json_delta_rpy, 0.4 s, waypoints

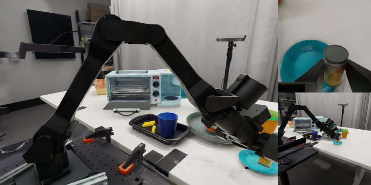R 423 -357 59, 59 -46 -66, -48 -86 18, 23. Camera -71 -389 332, 67 69 -26, 71 -70 -3

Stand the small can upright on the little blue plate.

{"arm": {"position": {"x": 12.5, "y": 5.6, "z": 0.2}, "rotation": {"roll": -1.3, "pitch": -13.4, "yaw": 0.9}, "grip": 0.19}}
